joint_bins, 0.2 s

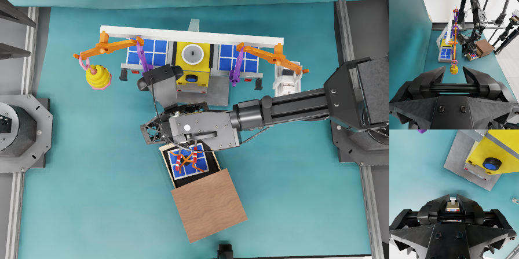R joints 5 31 -12 -18 67 82, 12 39 79, 29 10 -95, 35 -94 0, 22. L joints 90 -46 43 120 -95 -92, 114 290 308, -6 -86 -51, -100 6 2, 49. Camera -150 0 778, 20 -1 -98, -2 -100 0

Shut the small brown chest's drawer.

128 131 130 127 124 128 27 128 128 128 128 128 128 202
